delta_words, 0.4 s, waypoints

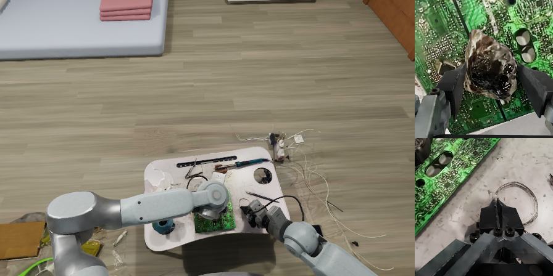R 144 961 279, -48 70 53, 74 0 67, 2. L 27 941 261, 4 99 13, 96 0 -28, 53. Camera 1219, 0 84 55, 100 0 0

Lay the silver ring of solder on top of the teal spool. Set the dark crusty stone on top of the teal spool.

R right 0 tipaway 0 close 2 L right 1 near 1 tipaway 0 close 41
